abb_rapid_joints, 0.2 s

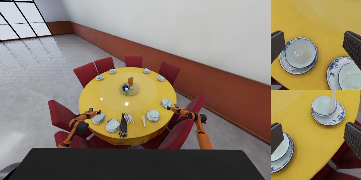R joints 111 -78 -87 -78 17 53 -9, 609 -383 243, 73 2 -68, 3 -100 0, 72. L joints -80 -86 106 -114 13 59 -19, 541 391 260, 73 -1 -68, 0 -100 0, 71. Torso joints 180. Base. Camera 54 3 1007, 73 0 -68, 1 -100 1
T_ROB_R: MoveAbsJ [111.1,-77.5,-86.7,-78.2,17.1,53.4,-9.0], vmax, fine, tool0;
T_ROB_R: g_MoveTo 72.5;
T_ROB_L: MoveAbsJ [-79.9,-86.4,106.4,-114.3,13.3,58.8,-19.0], vmax, fine, tool0;
T_ROB_L: g_MoveTo 71.4;
Set_torso [180.0];
Set_base [0.0,0.0,0.0];

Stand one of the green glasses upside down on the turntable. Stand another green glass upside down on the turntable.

Set_base [10.1,1.3,-0.1];
